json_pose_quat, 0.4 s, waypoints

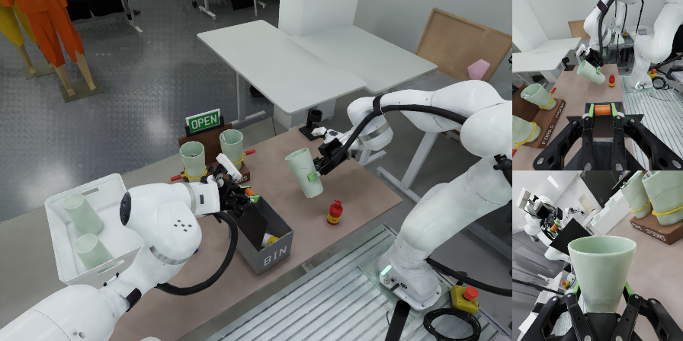R 362 -220 166, 1 95 -33, 75 -22 -63, 77. L 295 48 311, 5 -88 -48, -100 -6 0, 31. Camera -182 337 982, 59 -38 -72, -54 -84 1
{"right": {"position": [0.362, -0.220, 0.166], "rotation": [0.528, -0.744, -0.332, -0.240], "gripper": 0.077}, "left": {"position": [0.295, 0.048, 0.311], "rotation": [0.351, 0.626, -0.590, 0.369], "gripper": 0.031}}

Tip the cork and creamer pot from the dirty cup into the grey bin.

{"right": {"position": [0.316, -0.182, 0.181], "rotation": [0.551, -0.747, -0.338, -0.152], "gripper": 0.037}, "left": {"gripper": 0.000}}
